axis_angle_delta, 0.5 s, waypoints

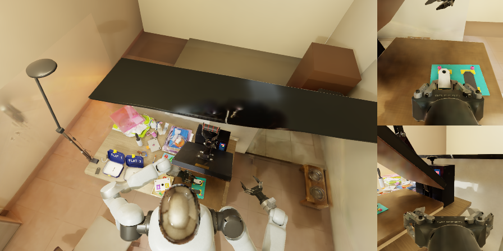R 305 -452 189, 89 38 -26, 39 -92 -1, 102. L 318 -96 113, -15 -75 -64, -98 20 0, 29. Camera -101 -20 1455, 56 -2 -83, -2 -100 1

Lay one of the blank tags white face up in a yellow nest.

left position: -0.3 -0.2 -1.0; rotation: 0.99 -0.04 -0.12 4.1; gripper: 1.8
